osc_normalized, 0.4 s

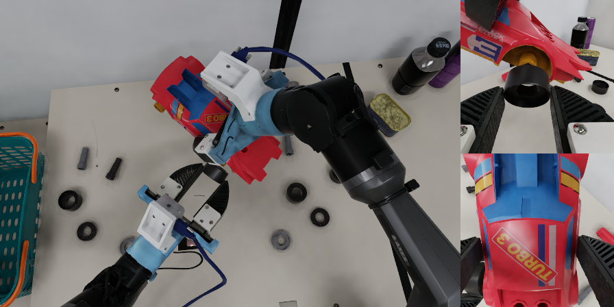R 408 -52 228, 39 44 -81, 73 -68 -1, 95. L 324 -20 156, 72 -68 -15, -68 -73 1, 44. Camera 169 -44 723, 33 -3 -94, -11 -99 -1

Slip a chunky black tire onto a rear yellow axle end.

[0.000, 0.000, 0.000, 0.000, 0.000, 0.000, -0.12, 0.012, -0.009, 0.009, 0.000, 0.000, 0.000, 0.38]
